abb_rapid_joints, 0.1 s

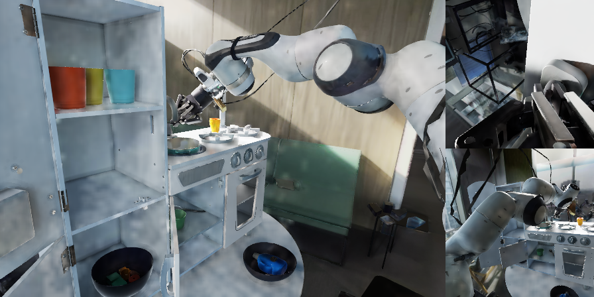R joints -23 47 23 -57 27 126 -132, 871 -24 512, 49 52 -70, -77 -11 -63, 15. Camera 56 490 677, 71 -66 -26, -67 -74 4
MoveAbsJ [-22.8,47.3,23.0,-57.4,27.2,126.3,-131.7], vmax, fine, tool0;
g_MoveTo 15.3;

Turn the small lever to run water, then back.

MoveAbsJ [-22.0,49.5,23.0,-53.9,26.2,125.3,-133.7], vmax, fine, tool0;
g_MoveTo 15.9;
